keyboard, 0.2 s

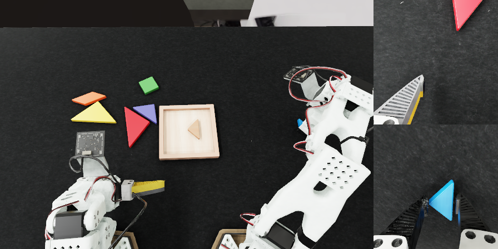R 266 433 201, -1 100 2, 74 -1 67, 22. L -121 429 91, -4 86 51, 100 2 4, 110. Camera 455, 2 90 43, 100 -2 0

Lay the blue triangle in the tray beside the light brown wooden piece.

R> a29 r4 w9 q21 l1 x14
